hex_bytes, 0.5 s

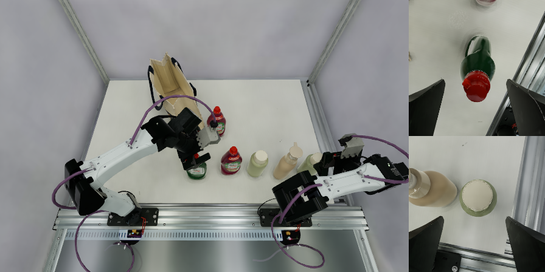R 437 751 329, -17 59 79, 98 4 17, 85. L -52 756 365, 46 87 14, 30 0 -95, 85. Camera 938, -1 86 52, 100 1 0

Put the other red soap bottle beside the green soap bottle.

99876A79A8BE7D973F0117CC7DC56386F954743000
